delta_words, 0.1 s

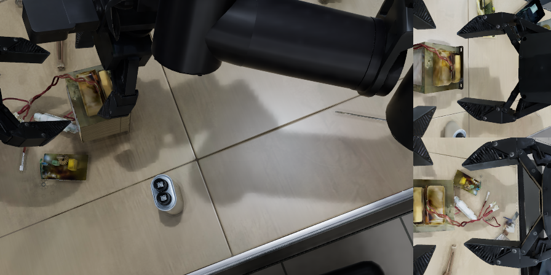R -288 772 266, -54 82 -19, -34 0 94, 103. L -323 758 254, 58 79 21, 34 0 -94, 103. Camera 901, -15 96 23, 99 16 0

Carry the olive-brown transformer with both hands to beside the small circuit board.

done
